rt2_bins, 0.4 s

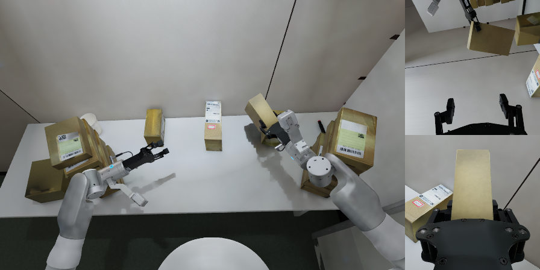R 565 -200 338, 88 38 -28, 46 -84 30, 48. L 453 174 336, 47 -88 9, 12 -4 -99, 70. Camera 105 -3 1030, 50 5 -87, 2 -100 -4

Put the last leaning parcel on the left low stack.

0 115 161 127 145 122 168 244 127 126 128 128 128 128 1
